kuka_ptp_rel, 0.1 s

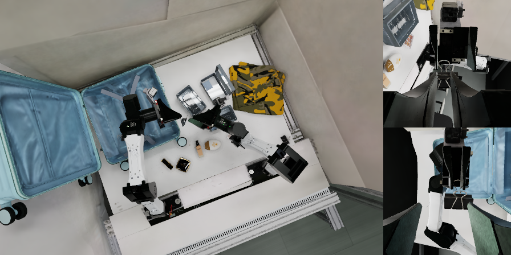R joints 29 99 40 72 -15 103, 369 -20 263, 71 67 22, 4 27 -96, 73. L joints -13 125 116 -48 73 -35, 409 46 254, -4 -97 -25, -1 -25 97, 19. Camera 278 28 1061, 7 -3 -100, -36 -93 0

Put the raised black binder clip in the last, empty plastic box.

R: PTP_REL {A1 0.52, A2 0.61, A3 1.05, A4 -0.53, A5 0.57, A6 -0.17}
R: GRIP(73.1)
L: PTP_REL {A1 0.00, A2 0.00, A3 0.00, A4 -0.05, A5 0.00, A6 0.04}
L: GRIP(4.0)
